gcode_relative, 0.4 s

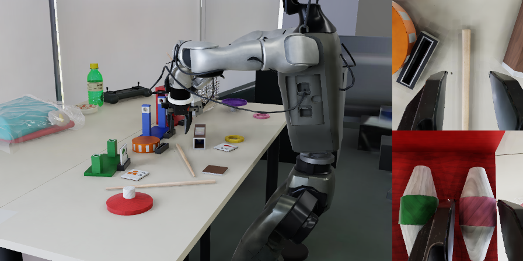R 451 -165 63, 74 -14 -65, 18 98 -1, 31. L 312 65 55, 13 -22 -97, -85 -53 0, 32. Camera -159 1178 400, 34 -90 -27, -93 -35 0

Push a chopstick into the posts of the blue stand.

T1 G91 G1 X-0.4 Y0.7 Z-1.4 A0.1 B0.1 C0.2 S30.5
T2 G91 G1 X1.1 Y-7.0 Z-23.8 A0.0 B0.0 C0.0 S31.3
